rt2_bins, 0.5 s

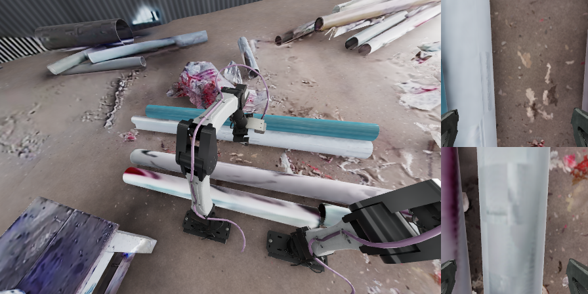R 129 -507 123, -2 -25 -97, -100 2 1, 90. L 384 61 168, 12 -29 -95, -99 1 -13, 89. Camera -80 1 733, 54 24 -81, 24 -96 -12

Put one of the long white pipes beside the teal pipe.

0 128 128 128 128 128 128 0 89 110 119 128 141 129 0
